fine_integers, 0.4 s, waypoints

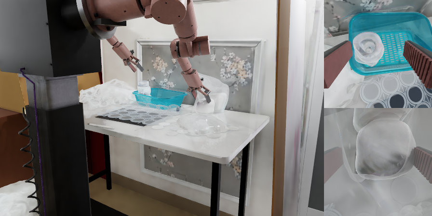R 649 -220 70, 53 -18 -83, -34 -94 0, 81. L 631 184 207, 60 -28 -75, -30 -95 12, 67. Camera -573 -794 358, 80 55 -24, 56 -83 -1
64907,-22046,7048,28743,-4982,8759,8140,63109,18391,20704,27315,-3588,9927,6749

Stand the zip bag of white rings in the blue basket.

64979,-22026,7172,28738,-4970,8777,4234,63108,18378,20719,27312,-3601,9932,6778
